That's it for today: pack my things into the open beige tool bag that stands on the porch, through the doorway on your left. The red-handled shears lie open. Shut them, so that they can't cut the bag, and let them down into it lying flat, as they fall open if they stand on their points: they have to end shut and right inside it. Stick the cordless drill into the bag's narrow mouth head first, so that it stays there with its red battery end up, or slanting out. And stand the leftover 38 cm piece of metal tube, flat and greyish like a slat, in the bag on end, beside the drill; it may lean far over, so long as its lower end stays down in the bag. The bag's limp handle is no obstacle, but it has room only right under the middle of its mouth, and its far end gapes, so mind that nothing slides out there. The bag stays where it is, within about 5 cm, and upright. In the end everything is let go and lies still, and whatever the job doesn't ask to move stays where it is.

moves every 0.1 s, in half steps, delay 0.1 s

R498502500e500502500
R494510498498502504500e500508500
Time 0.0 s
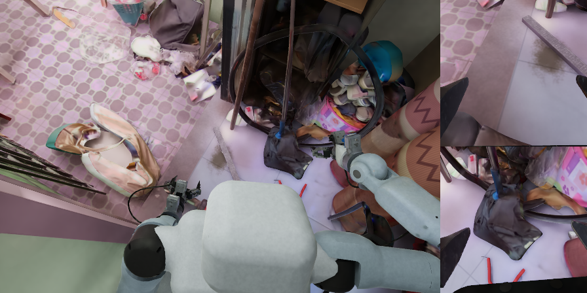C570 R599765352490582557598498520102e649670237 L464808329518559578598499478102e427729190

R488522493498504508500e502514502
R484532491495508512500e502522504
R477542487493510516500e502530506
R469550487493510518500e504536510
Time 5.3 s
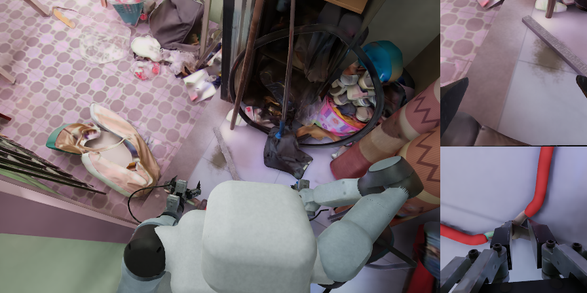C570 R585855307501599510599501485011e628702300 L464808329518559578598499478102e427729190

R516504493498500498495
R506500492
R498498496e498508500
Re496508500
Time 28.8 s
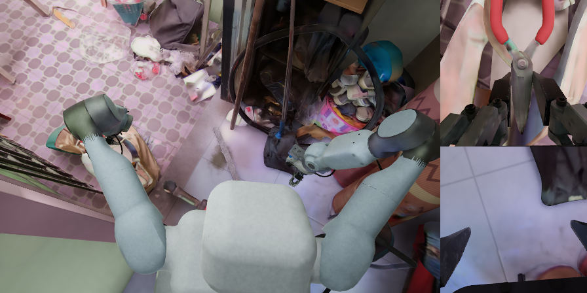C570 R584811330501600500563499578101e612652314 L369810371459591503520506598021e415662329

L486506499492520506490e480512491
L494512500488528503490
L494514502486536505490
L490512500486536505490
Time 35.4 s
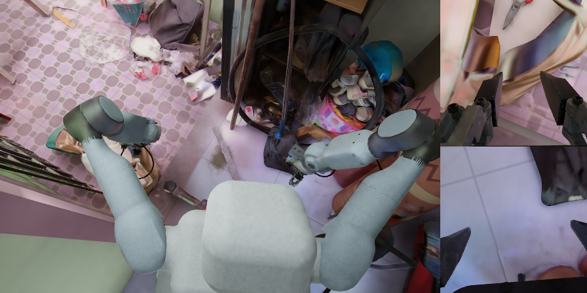C570 R584811330501600500563499578101e612652314 L399819363462592504505498600039e415665330

L552502496506490496500e525494513
L560500493508484496500e533496518
L576498495508486496500
L546498498506490498500
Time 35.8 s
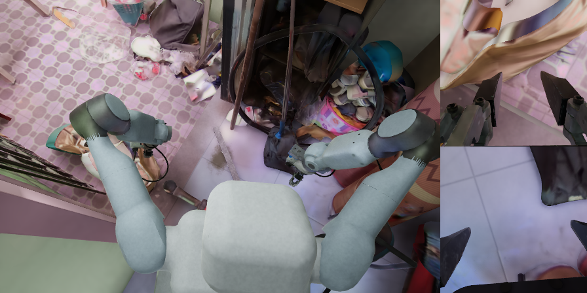C570 R584811330501600500563499578101e612652314 L411819362464593505494492600039e419664331

L550502496506490498505e531498515
L560502493508484496505e543496520
L574502493508484496500
L544500496504490498500
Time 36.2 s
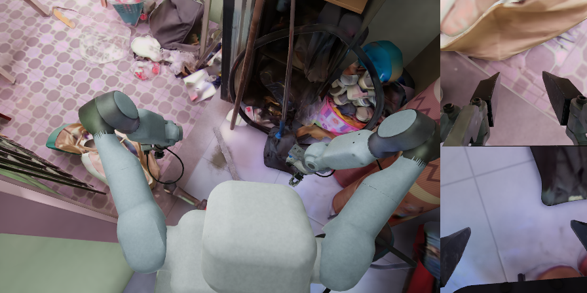C570 R584811330501600500563499578101e612652314 L423819362465594506483487598043e424664334

L552502496504490496500e539496514
L560502495508484498500e551496518
L572500497510486498500
L544500494504492498500
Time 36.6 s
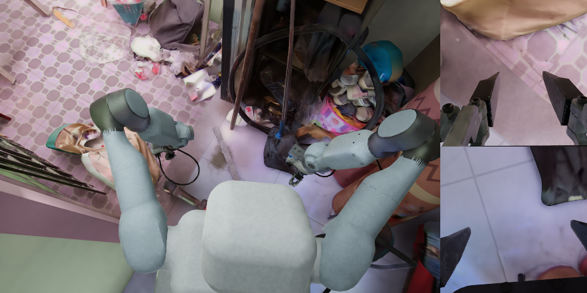C570 R584811330501600500563499578101e612652314 L434819361467594507472483594043e430664336

L548502490504490496506e547494512
L560502493508482496506e563492517
L572500497510484496500
L542500498506490498500
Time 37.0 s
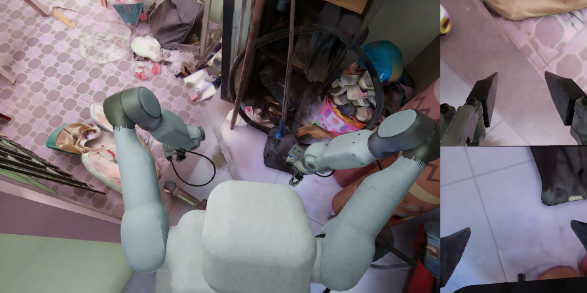C570 R584811330501600500563499578101e612652314 L446820360468594508461479590048e438665339

L548504490506490496500e538502508
L559504489508482496500e546504508
L573502489510482496500
L546502496506490496500
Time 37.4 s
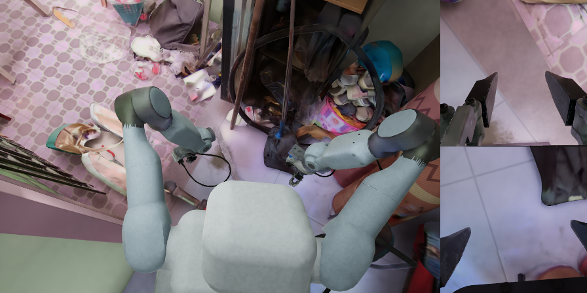C570 R584811330501600500563499578101e612652314 L457820358470595510450475583048e445666340

L550504490506488496505
L559504489510480496505
L579506488510480492500
L575506487510480492500e504534504
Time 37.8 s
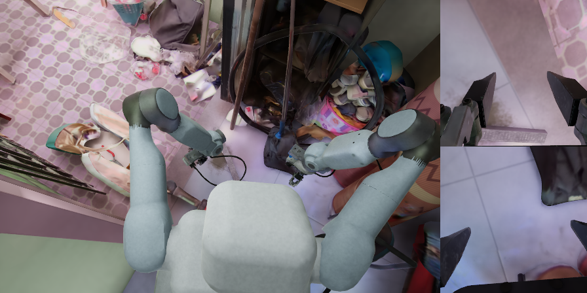C570 R584811330501600500563499578101e612652314 L468821356471595512439472574052e448669341

L573506487510478492500e498544504
L569508485508478492500
L567508485510478492506
L571508485512476493506e500554500
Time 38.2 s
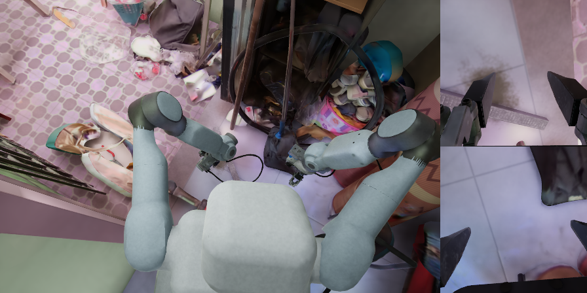C570 R584811330501600500563499578101e612652314 L482822354474595515426470560053e450676341

L557506485510482494500e486558497
L559510481508476490500
L565512481513470489500
L549508486508482492500
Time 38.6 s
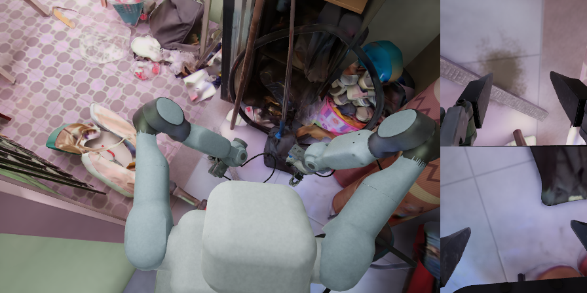C570 R584811330501600500563499578101e612652314 L493823351476595519415470543058e450686341

L545510482508482494505e496558492
L551512486514472491505e497572488
L565522473513468485506
L557520477515468487500
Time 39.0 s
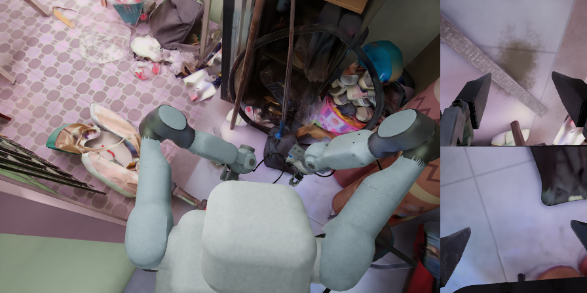C570 R584811330501600500563499578101e612652314 L503825348478595523407473525062e452696340

L549522480515468489500
L543526480513468489500e513564481
L535528484515468487500e505564478
L531532481515468485500
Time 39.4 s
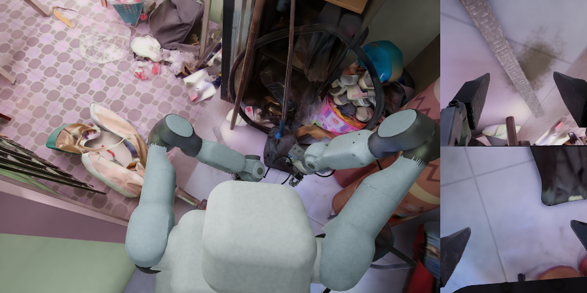C570 R584811330501600500563499578101e612652314 L513830345481594529402480499064e455707337

L521532485513472487500
L516530491511476488500
L512526495508480490500e491552476
L510520494506484492500e485550473
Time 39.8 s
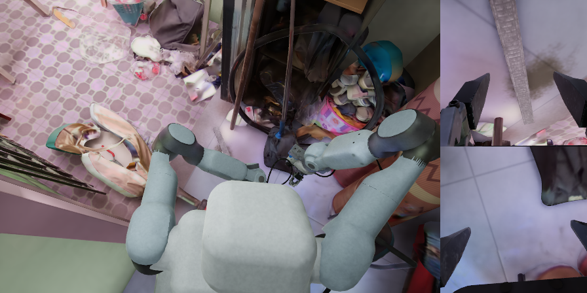C570 R584811330501600500563499578101e612652314 L517835343483593534403491478064e456717333

L500520492504486494500
L500516498504490494500
L502514500504490494500
L502514500506490494500e483542473
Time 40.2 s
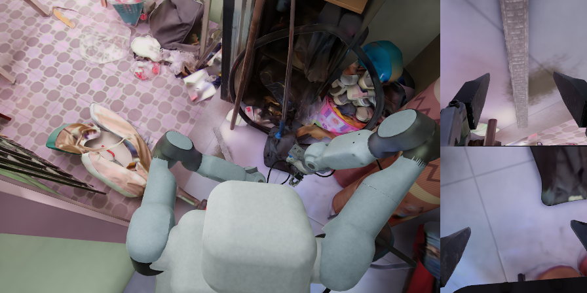C570 R584811330501600500563499578101e612652314 L517839342484592536405496469064e454724329

L504514498506490494500e481548467
L498514490500492498500
L500504498
hold
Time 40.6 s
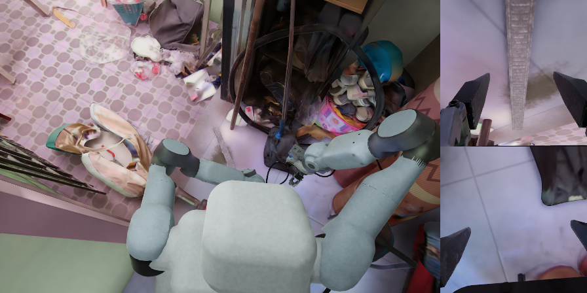C570 R584811330501600500563499578101e612652314 L517841342485591538407500463064e452730325

hold
hold
L502522500
L502542500500504500500
L498548498
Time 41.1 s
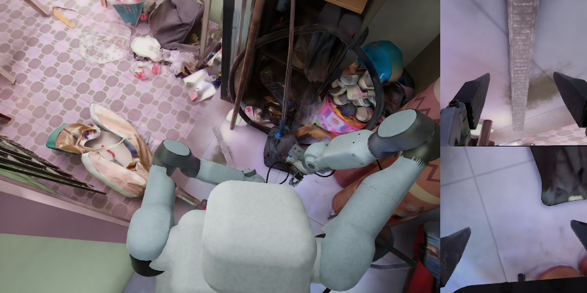C570 R584811330501600500563499578101e612652314 L518844342485591538407500464064e452731324

L494538500e491540468
L498530500500502500492e490540465
L496528492498498500492
L498522498500498500494
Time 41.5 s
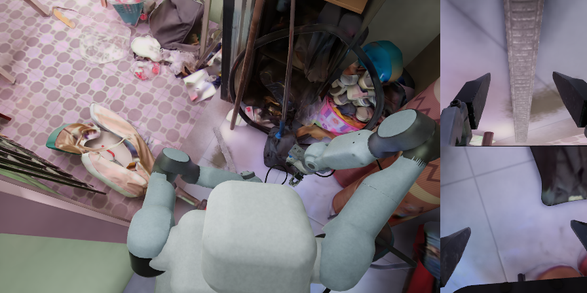C570 R584811330501600500563499578101e612652314 L518851342486591538406500465061e451737319

L502516502
L502514502e493526474
L502516500e491530470
L496520492
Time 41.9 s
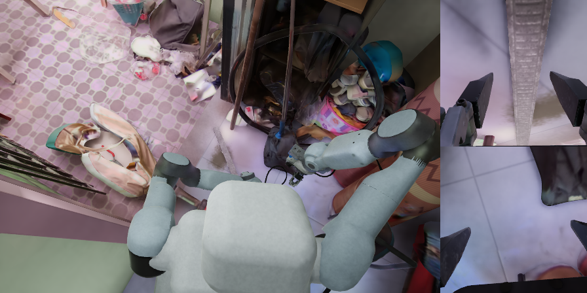C570 R584811330501600500563499578101e612652314 L518854343486591539406500466057e451740316

L496514498
L500504502500500500460
L504500500500502500460e496508492
L504500498500502500460e496508492
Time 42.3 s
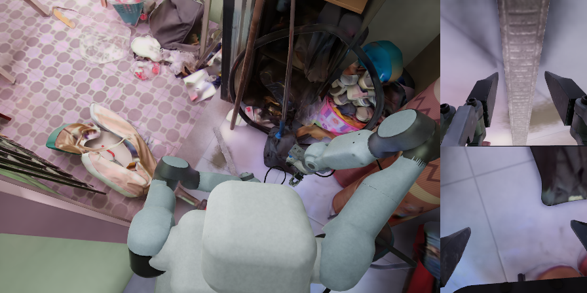C570 R584811330501600500563499578101e612652314 L517856342485591538406500465039e451743313

L500502496498500500470
L498502498500500500470
L498502498500500500470
hold
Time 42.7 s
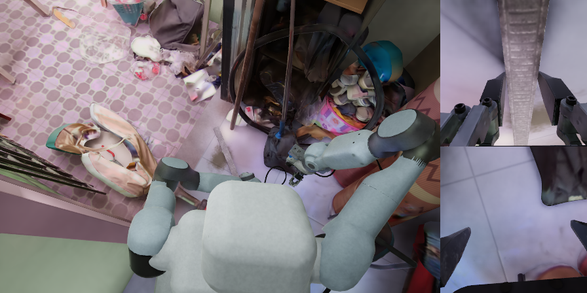C570 R584811330501600500563499578101e612652314 L518856342486591538406500465032e451743313

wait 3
L498480500
L498460500
L492424508496510510490
L481400513489522518490
L465394520487526519490
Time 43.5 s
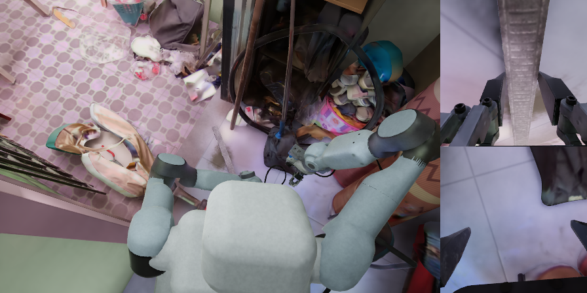C570 R584811330501600500563499578101e612652314 L514847341481592535405492470032e447739317

L449400518487526519490
L437410513487524517490
L431414513487524517490e463398556
L423420513487522515490e465386556
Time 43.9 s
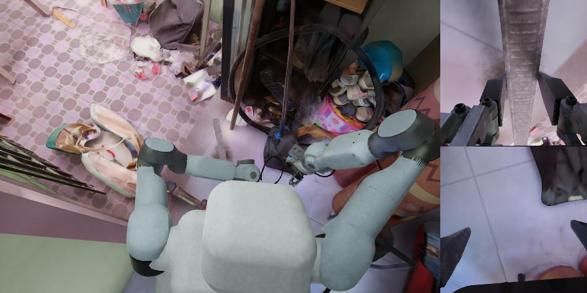C570 R584811330501600500563499578101e612652314 L502829342473592528404476489032e439726325

L419422522491522516490
L411430516489520516490
L413434510487518513490e459396522
L411434512487516513490e463384520
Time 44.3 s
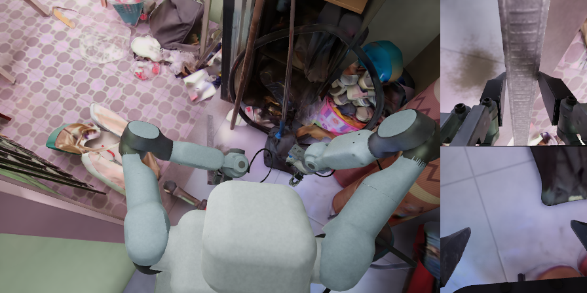C570 R584811330501600500563499578101e612652314 L484816344467592522407465505032e430707332

L409432522489518514490
L419444514491514512490
L435456511492510508490e478414501
L440460507492510508490e492408504
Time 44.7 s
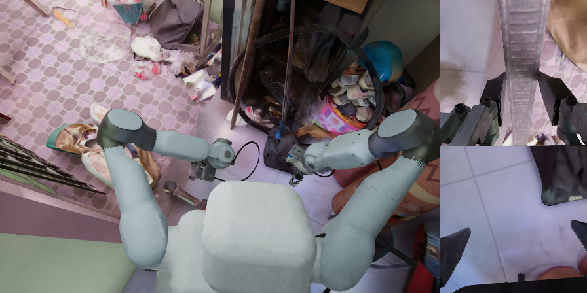C570 R584811330501600500563499578101e612652314 L467805345461591517411458519032e420689333

L433454519496512510490
L435458513494510508490
L437460511492508508490e484424489
L437460511492508508490e494418490
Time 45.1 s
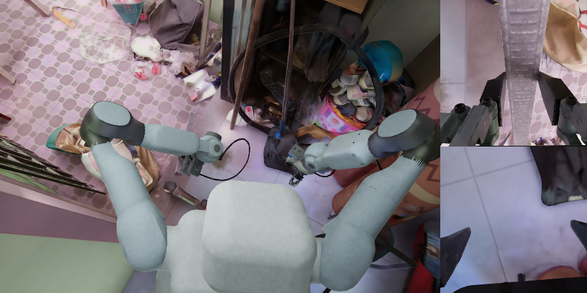C570 R584811330501600500563499578101e612652314 L454798347457589514415455528032e416675331

L433456517494510510490
L433460513492508508490
L437462513492508506490e485438477
L437462517494508506490e493432480
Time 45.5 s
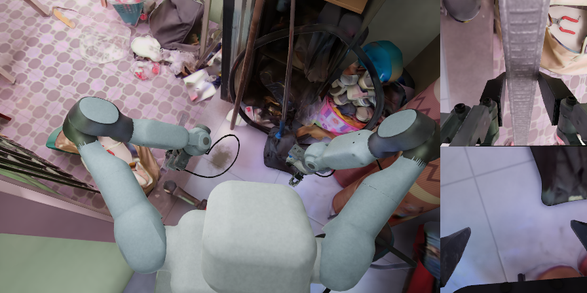C570 R584811330501600500563499578101e612652314 L441791348454588510419453536032e412663327

L433458519494510508490
L433460515494508508490
L437460515494508508490e491448476
L439462515492508506490e503442478
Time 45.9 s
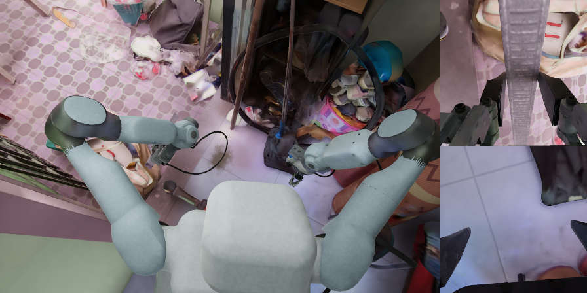C570 R584811330501600500563499578101e612652314 L428784350450586507424452545032e408653322

L433458519492508508490
L431458521494506508490
L435460519494506508490e564410495
L431456521492508510490e598398502
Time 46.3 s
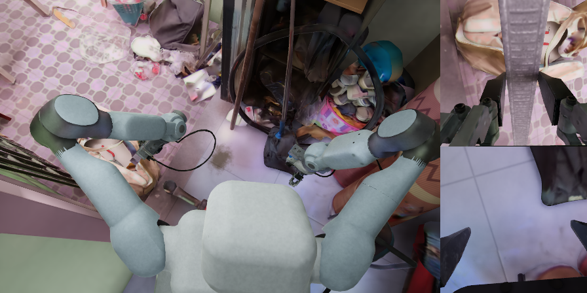C570 R584811330501600500563499578101e612652314 L416778352448585503428454552032e410643318

L423452523494508510490
L421454520494506510490
L429458519492504508490e578450500
L429456523492506510490e576458501
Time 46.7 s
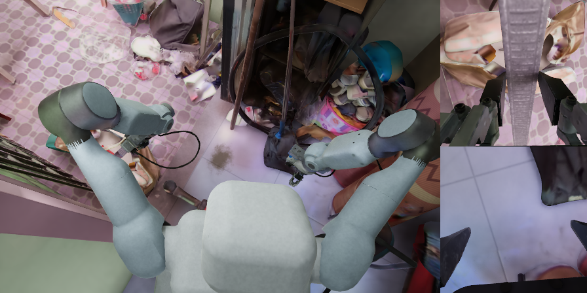C570 R584811330501600500563499578101e612652314 L403771354444583500434455560032e424628318

L425454525492506510490
L429456521492506508490
L433456523492506508490e530484497
L435458521492506508490e532488501
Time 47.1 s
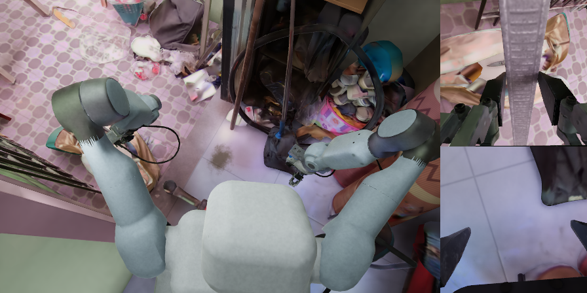C570 R584811330501600500563499578101e612652314 L389764357440580496439457567032e433623318

L433458523490508508490
L431458523490506508490
L433456525492506508490
L433458523490506508490
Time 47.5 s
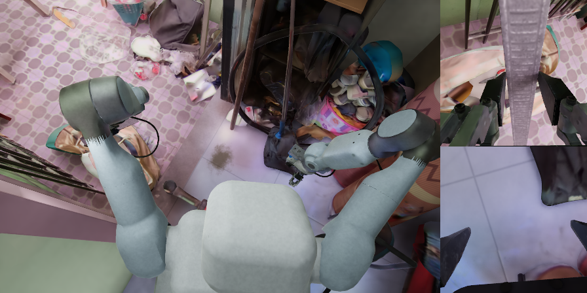C570 R584811330501600500563499578101e612652314 L376757360436576492444461573032e436623318

L435460523488506507490
L435460525488506507490
L437462525488506505490
L437462525488506507490
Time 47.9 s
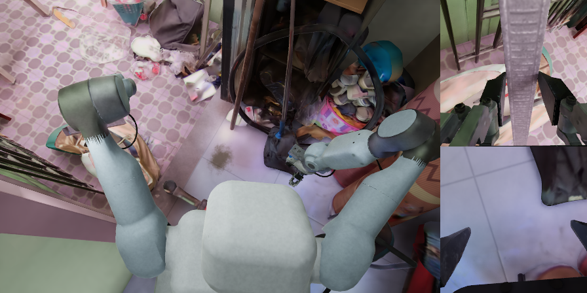C570 R584811330501600500563499578101e612652314 L363750363432572487450467580032e434624319

L437462527488508507490
L437464527484508507490
L439466525482506507490
L445468528484506507490
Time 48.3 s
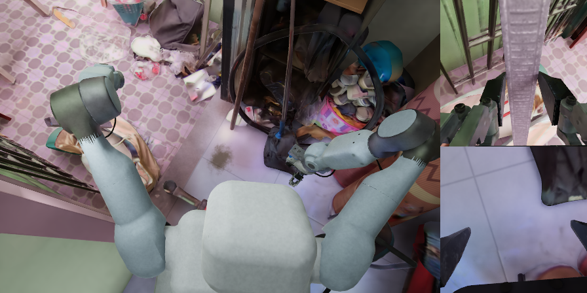C570 R584811330501600500563499578101e612652314 L350743366428567482455475586032e428628320

L463478520492504506490e476518501
L469484517490504504490e480520505
L475490517486506503490
L473486521488506505490
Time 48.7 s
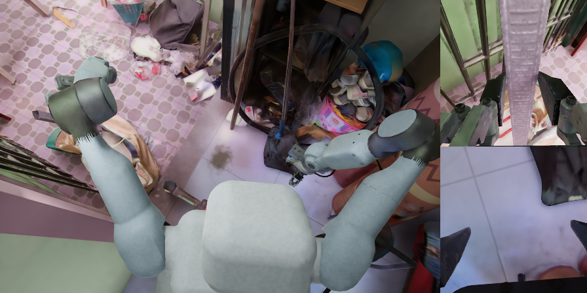C570 R584811330501600500563499578101e612652314 L342739369425562478459482589032e425633322

L477486515490504506490e488522507
L479486513492504506490e476518499
L491496512
L495500512492504502490
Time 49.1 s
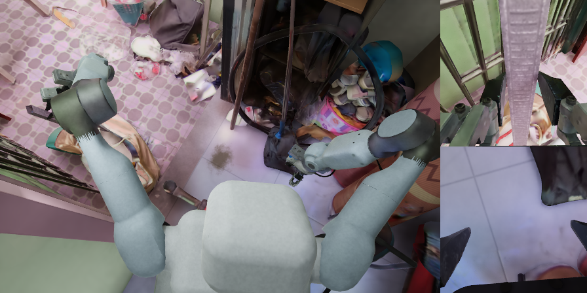C570 R584811330501600500563499578101e612652314 L337738371422558475462488592032e423638324

L492502510484504503490
L490504510482504505490e489538516
L485502511484506507490e484536509
L498508510492502502490
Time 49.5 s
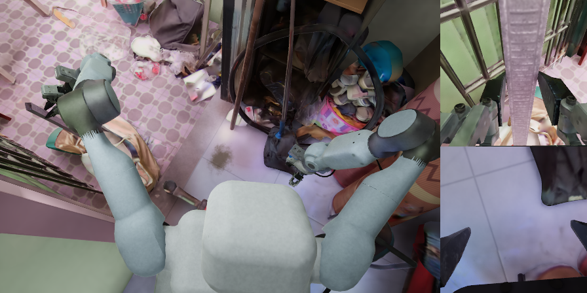C570 R584811330501600500563499578101e612652314 L335738371420552471464497593032e423643326

L504502508
L502496508
L504496508
L504496506
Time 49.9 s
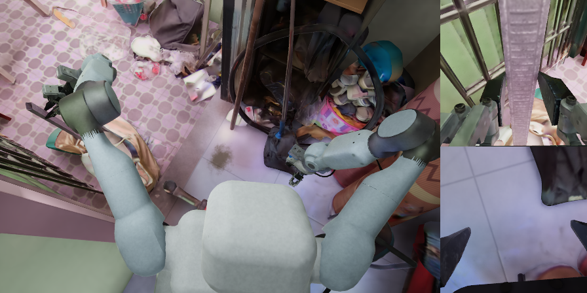C570 R584811330501600500563499578101e612652314 L334739372420551470464500593032e422646327

L502496506
hold
hold
hold
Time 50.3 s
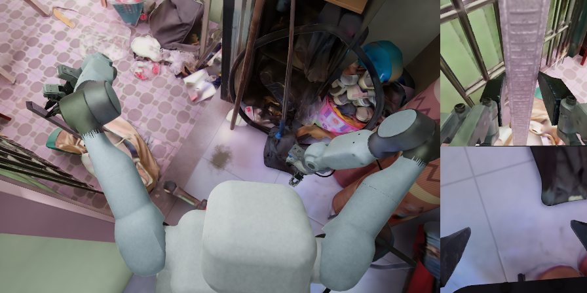C570 R584811330501600500563499578101e612652314 L334739372419551470465499594032e422646327

hold
L494528498502504500490
L488558495502506500490
L485580483500506500490
L491556486
L492552490500504498490
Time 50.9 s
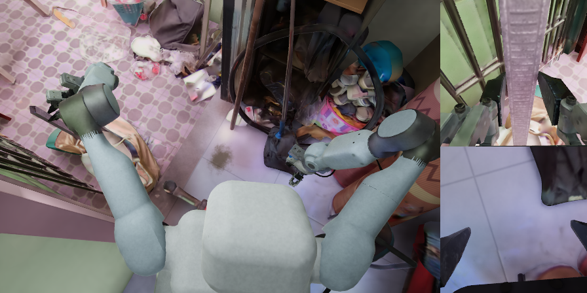C570 R584811330501600500563499578101e612652314 L332748372418551474469498595032e420650328

L490562496
L487578485500504500490
L491580488
L494578490502502500490
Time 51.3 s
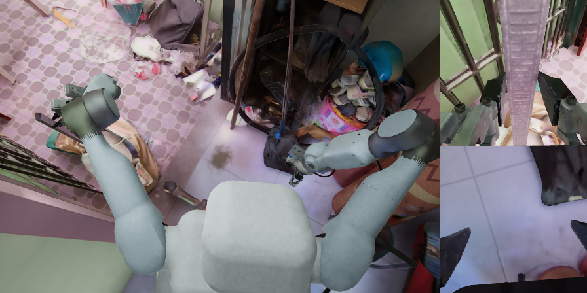C570 R584811330501600500563499578101e612652314 L330761371417551477472497596032e417657329

L496568494
L496568492502502498490
L496572494
L498564490
